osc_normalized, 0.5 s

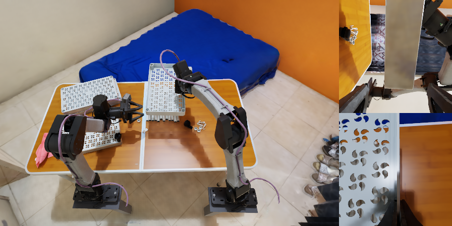R 494 -90 197, 58 2 -81, 1 -100 -2, 2. L 348 123 196, 14 -99 -4, 5 -3 100, 59. Camera -137 -37 947, 53 2 -85, 2 -100 -1

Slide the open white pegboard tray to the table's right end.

[-0.124, -0.366, -0.138, -0.038, 0.035, 0.079, 1.00, -0.089, 0.109, 0.021, 0.163, -0.207, 0.193, -0.34]
